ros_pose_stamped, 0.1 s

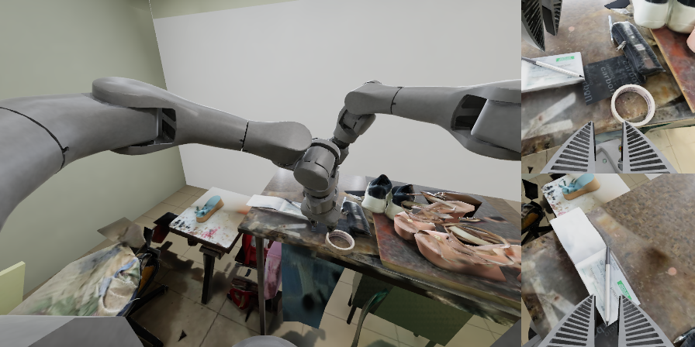R 445 -178 133, 29 22 -93, 60 -80 0, 32. L 258 -182 108, 41 -28 -87, -56 -83 0, 39. Base. Camera -225 23 551, 89 0 -46, 0 -100 0
right_pose: {position: {x: 0.4449, y: -0.1776, z: 0.1331}, orientation: {x: -0.932, y: -0.309, z: -0.178, w: 0.061}}
right_gripper: {position: 0.0315}
left_pose: {position: {x: 0.2580, y: -0.1816, z: 0.1083}, orientation: {x: 0.924, y: -0.281, z: 0.247, w: 0.076}}
left_gripper: {position: 0.0387}
base: {forward: 0.0000, left: 0.0000, turn_left: 0.000}

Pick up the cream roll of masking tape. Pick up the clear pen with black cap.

finished: true
